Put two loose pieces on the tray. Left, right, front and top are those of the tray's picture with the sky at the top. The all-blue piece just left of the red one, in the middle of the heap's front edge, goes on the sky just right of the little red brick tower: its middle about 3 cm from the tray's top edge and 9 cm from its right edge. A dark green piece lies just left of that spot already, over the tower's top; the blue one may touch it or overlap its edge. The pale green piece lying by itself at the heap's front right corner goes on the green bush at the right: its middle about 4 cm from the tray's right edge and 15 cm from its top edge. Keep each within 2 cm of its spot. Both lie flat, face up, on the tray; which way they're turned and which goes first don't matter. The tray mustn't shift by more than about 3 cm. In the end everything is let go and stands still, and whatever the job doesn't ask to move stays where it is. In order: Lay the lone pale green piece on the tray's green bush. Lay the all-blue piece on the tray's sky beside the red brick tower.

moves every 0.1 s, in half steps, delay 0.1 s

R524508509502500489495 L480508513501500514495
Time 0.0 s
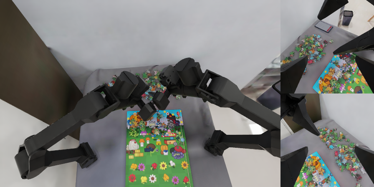C565 R511643325434561544556501583086 L503648317560566545559501420087

R549516518502500476495 L460514527500502530495
R582532529501500459490 L432526549495506549492
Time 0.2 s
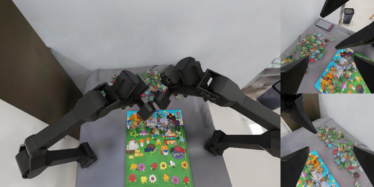C565 R516644327439566544556496583079 L499649319553572545559507419080

R602546536501500449492 L413534563490508563494
R603568540496498445487 L411546575481514564488
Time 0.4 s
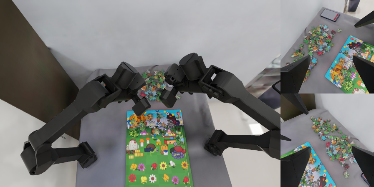C565 R526648330451575544554487583068 L490652325538583540554515417070

R595578539490494447494 L419552579475518559495
R579594535484488452488 L446566581469528551488
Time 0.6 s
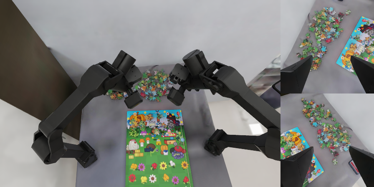C565 R536656334465584541549480585060 L482657333522593530545518413060

R568604534481482454494 L471576582465536547500
R553614530476476458487 L490584560468540534495
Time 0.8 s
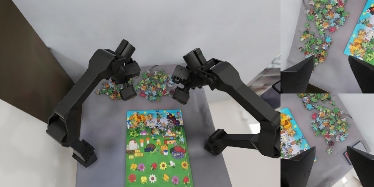C565 R543666338477591533541478589051 L479665342509598516531512406053

R545618526474472462493 L494588542474542525500
R538620524470466467490 L498566521481526514500
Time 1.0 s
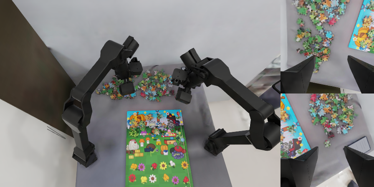C565 R547677340487597522529483594041 L478674346502600505517505402055

R535620523468464471500 L500544507489510508500
R529612518469466476500 L501518502
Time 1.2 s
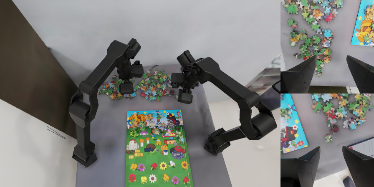C565 R551689343495599510516491598034 L478678347499600500512500401055

R524606512471470482500 L500506500
R513574508483482490500
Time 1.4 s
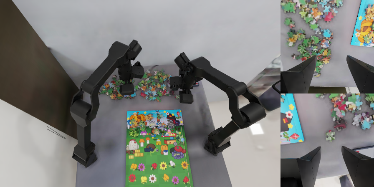C565 R553700344500600499505501600037 L478680346498600499512500401055

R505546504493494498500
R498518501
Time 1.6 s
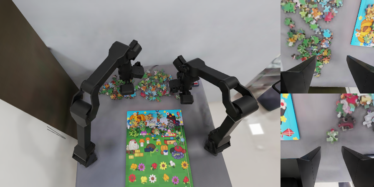C565 R554705344502600496501504600037 L478680347498600499512500401055

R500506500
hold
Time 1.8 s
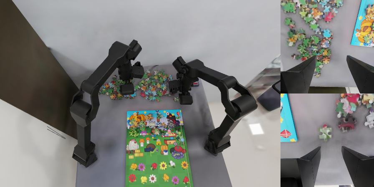C565 R554706344502600496502504600037 L478679347498600499512500401055

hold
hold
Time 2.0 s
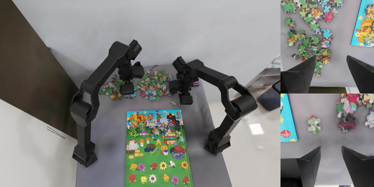C565 R554706344502600496502504600037 L478679347498600499512500401055

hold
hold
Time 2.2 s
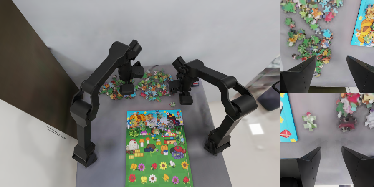C565 R554706344502600496502504600037 L478679347498600499512500401055

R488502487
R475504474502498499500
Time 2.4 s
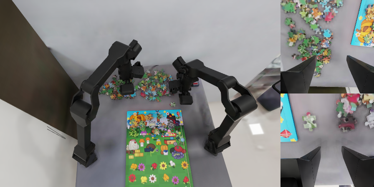C565 R553706344502600496502504600037 L478679347498600500512500401055

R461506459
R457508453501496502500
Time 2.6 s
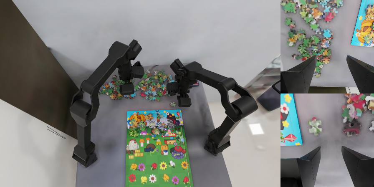C565 R550706341502600497501503600037 L478679347498600500512500401055

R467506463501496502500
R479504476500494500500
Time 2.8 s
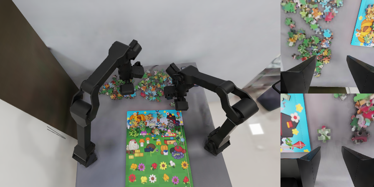C565 R545707335502600497499503600037 L478679347498600500512500401055

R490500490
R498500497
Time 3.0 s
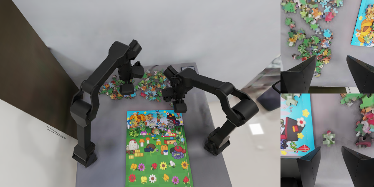C565 R544707334502600497497503600037 L478679347498600500512500401055

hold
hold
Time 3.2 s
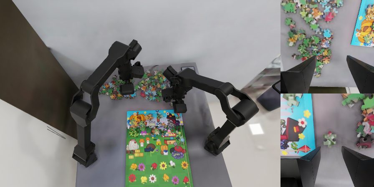C565 R544707334502600497497503600037 L478679347498600500512500401055

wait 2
R493514498
R486526498502502499500
R488530497
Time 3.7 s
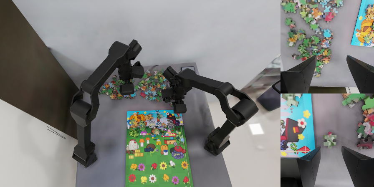C565 R543710334502600497497503600037 L478679347498600500512500401055

R493526498
R498518501
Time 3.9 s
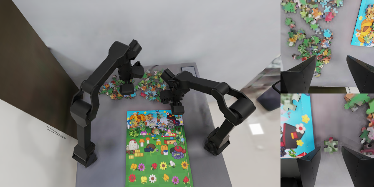C565 R542712334502600498498502600037 L478679347498600500512500401055

R498512501
R502506499499500498495
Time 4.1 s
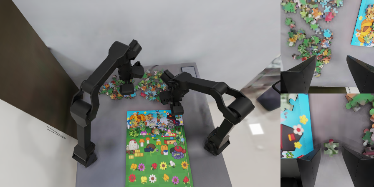C565 R542713334502600498498502600037 L478679347498600500512500401055

R502504499499500498495
R502504499497500500492
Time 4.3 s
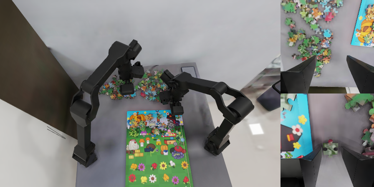C565 R542713335502600499498501600030 L478679347498600500512500401055

R500502500498500501492
R502502499499500498495
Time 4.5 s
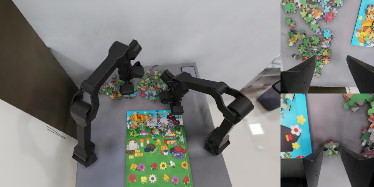C565 R542713335502600499499501600027 L478679347498600500512500401055

R500502497499500498492
R500502497500500500495
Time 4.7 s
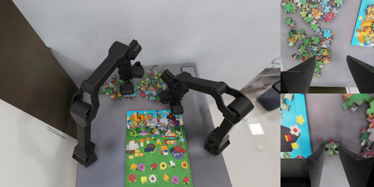C565 R542713335502600499498501600024 L478679347498600500512500401055

R500502497498500501492
R500502497497500500492
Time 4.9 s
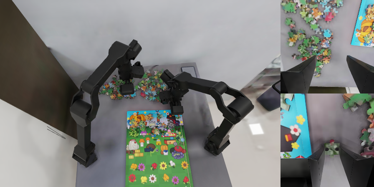C565 R542713335502600499498501600023 L478679347498600500512500401055

R500502497499500498495
R500502497500500500506
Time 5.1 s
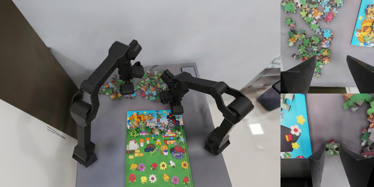C565 R542713335502600499498501600022 L478679347498600500512500401055

hold
R502502496
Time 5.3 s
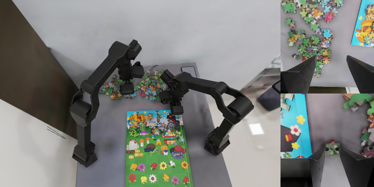C565 R542713335502600499499501600022 L478679347498600500512500401055

R500504497
hold
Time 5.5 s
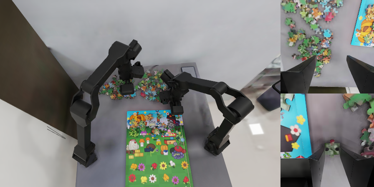C565 R542713335502600499499501600023 L478679347498600500512500401055

R502478486
R504456472497502500500
R507456422497506500500
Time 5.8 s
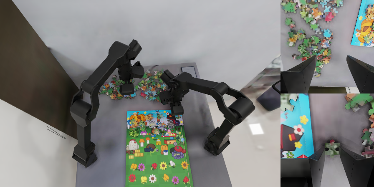C565 R542710331503600497499503600023 L478679347498600500512500401055

R509470383500512500500
R510490360500506500500
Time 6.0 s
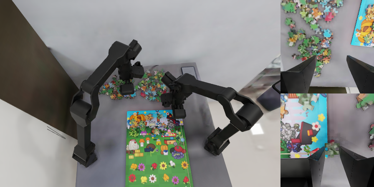C565 R543706320503600497502503600023 L478679347498600500512500401055

R512498360500498500500
R511504369500488500500
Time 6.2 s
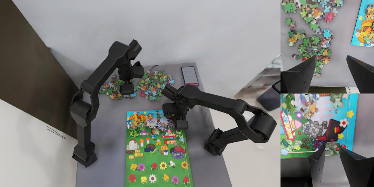C565 R545706306503600498501502600023 L478679347498600500512500401055

R511504382500484500500
R506502418500482500500
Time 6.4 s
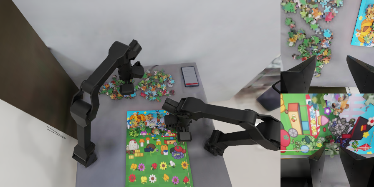C565 R546706294503600498496502600023 L478679347498600500512500401055

R503500450500482500500
R500500480501490502500
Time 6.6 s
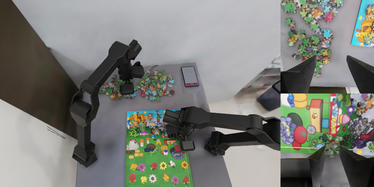C565 R546706288503600498490502599023 L478679347498600500512500401055

R501500494
hold
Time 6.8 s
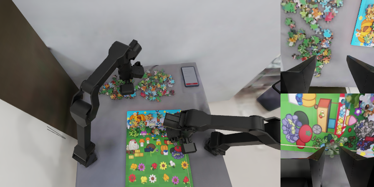C565 R546706287503600498488502599023 L478679347498600500512500401055

hold
hold
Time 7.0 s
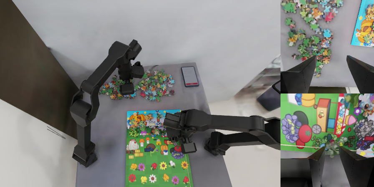C565 R546706287503600498488502599023 L478679347498600500512500401055

hold
R492512503 L508520504498502501500
R485526506 L517540510
R486528505 L526572515496504501500
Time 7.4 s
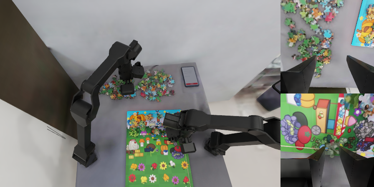C565 R545709288503600498488502599023 L479683347498600499511499401055

R492524503 L533594517
R497518502 L528598514497504502500
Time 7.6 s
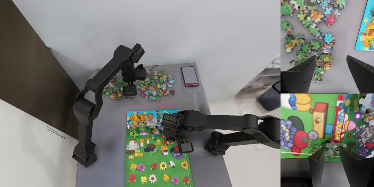C565 R544711288503600498488502599023 L482692349497600498510498400055

R497512500 L520590510
R500506500 L509562506
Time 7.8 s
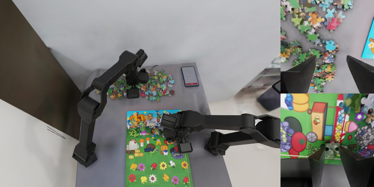C565 R544712288503600498489502599023 L485701350497600497508497400055

L501540502
L500518500
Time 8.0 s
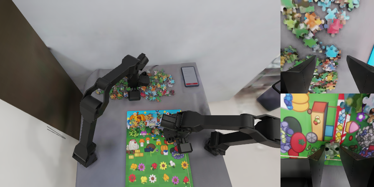C565 R544713288503600498488502599023 L485706350497600497508497400055

L500506500
hold
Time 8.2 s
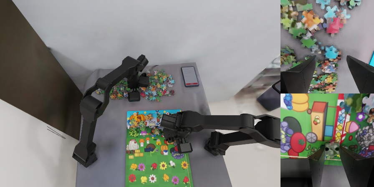C565 R544713288503600498488502599023 L485707350497600497508497400055

hold
R500500500500500500514 L497512500500498500500
R500498500498500501513 L496526498
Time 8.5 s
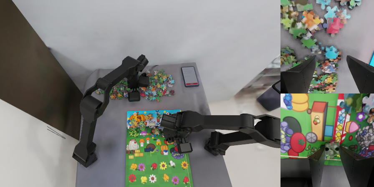C565 R544713288503600498488502599025 L485707350497600497508497400055

R500498500500500500507 L496532498
L497528500499498498500
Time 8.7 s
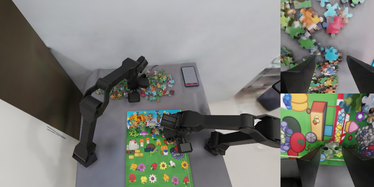C565 R544713289503600498488502599035 L484710350497600497509497400055

R499480498501502502500 L497520500
R500462500501504504500 L498514501
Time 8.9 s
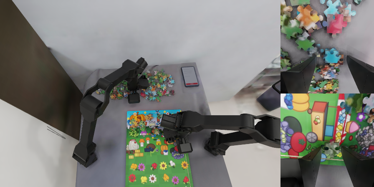C565 R543712289502600499488501599035 L484713350497600497510497401055

R494434475502494509500 L500508500498500501495
R488418451503482510500 L500504500498500501495
